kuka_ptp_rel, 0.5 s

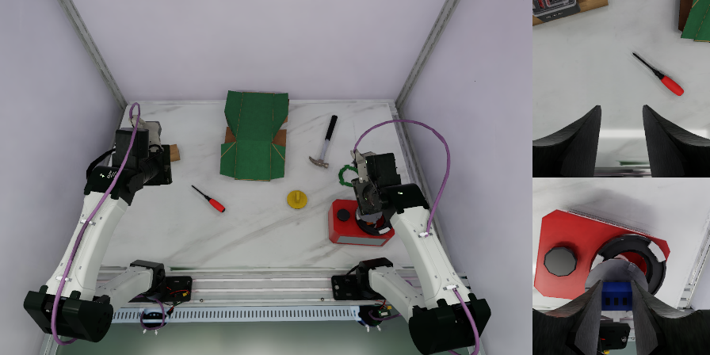R joints 9 52 50 -57 10 -8, 202 -308 165, 53 -8 -84, 19 -96 21, 30. L joints -10 59 64 -51 -7 -7, 267 277 238, 70 0 -71, 0 -100 0, 44. Camera -184 -6 960, 51 -1 -86, -1 -100 0

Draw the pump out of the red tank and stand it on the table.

R: PTP_REL {A1 9.64, A2 1.47, A3 1.62, A4 -1.72, A5 10.62, A6 4.79}
R: GRIP(0.0)
L: GRIP(43.4)
